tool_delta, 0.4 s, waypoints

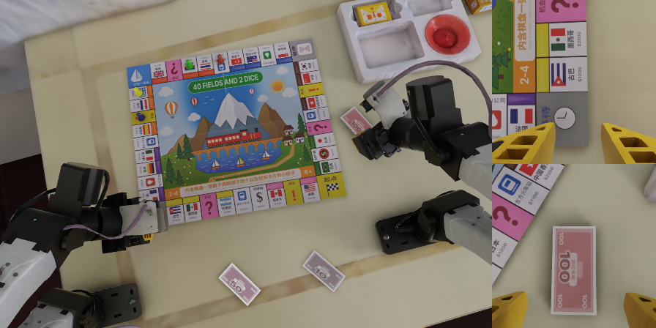R 246 767 248, -33 86 39, 78 1 63, 67. L -217 760 52, 46 88 9, 15 2 -99, 32. Camera 813, -2 98 22, 100 3 0

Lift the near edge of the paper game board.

R501500501499501501499 L501508513497501497500
